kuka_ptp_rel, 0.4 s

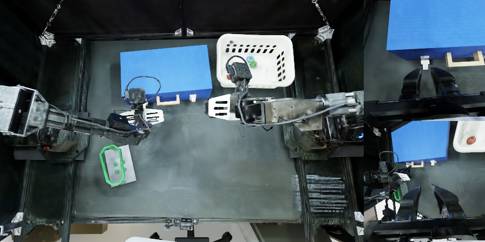R joints 2 -13 22 -24 54 101, 47 -78 223, 31 46 -83, 11 -88 -45, 28. L joints -6 12 33 44 64 -129, 98 155 49, 64 7 -76, 9 -100 -1, 14. Camera -136 -5 860, 22 2 -98, -1 -100 -2

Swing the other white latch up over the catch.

R: GRIP(28.2)
L: PTP_REL {A1 10.59, A2 -4.87, A3 -0.97, A4 -15.60, A5 -6.33, A6 20.66}
L: GRIP(8.1)
